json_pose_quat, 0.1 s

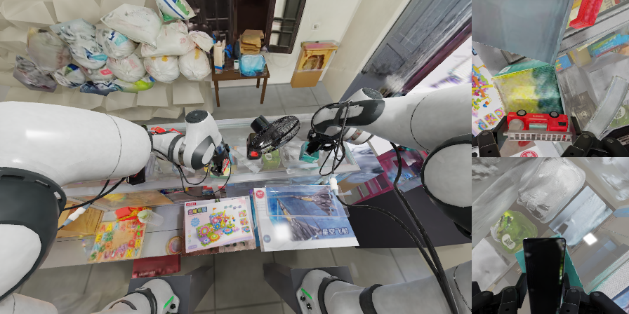R 587 -415 78, 10 9 -99, -69 -72 -13, 46. L 502 37 70, 1 -17 -98, 92 -39 7, 76. Camera 152 -1 767, 50 -2 -87, -5 -100 0
{"right": {"position": [0.587, -0.415, 0.078], "rotation": [0.061, -0.926, 0.372, -0.027], "gripper": 0.046}, "left": {"position": [0.502, 0.037, 0.070], "rotation": [0.074, 0.832, 0.549, -0.045], "gripper": 0.076}}

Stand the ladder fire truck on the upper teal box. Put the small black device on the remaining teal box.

{"right": {"position": [0.587, -0.415, 0.069], "rotation": [0.062, -0.926, 0.372, -0.026], "gripper": 0.006}, "left": {"position": [0.499, 0.039, 0.062], "rotation": [0.081, 0.827, 0.556, -0.037], "gripper": 0.036}}
